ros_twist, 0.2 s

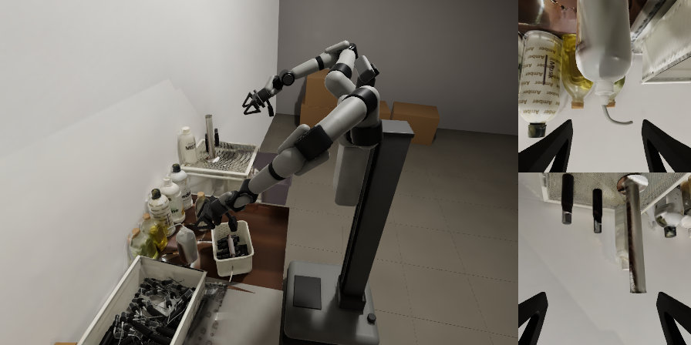R 462 -305 386, 78 22 -58, -26 97 1, 89. L 529 297 202, 76 8 -65, -10 100 0, 56. Camera 194 1086 982, 12 -82 -56, -99 -14 0

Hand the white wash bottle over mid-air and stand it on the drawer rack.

right_twist: {linear: {x: 0.000, y: 0.000, z: 0.000}, angular: {x: 0.00, y: 0.00, z: 0.00}}
right_gripper: {position: 0.090}
left_twist: {linear: {x: 0.003, y: 0.000, z: -0.012}, angular: {x: 0.00, y: 0.02, z: 0.00}}
left_gripper: {position: 0.056}
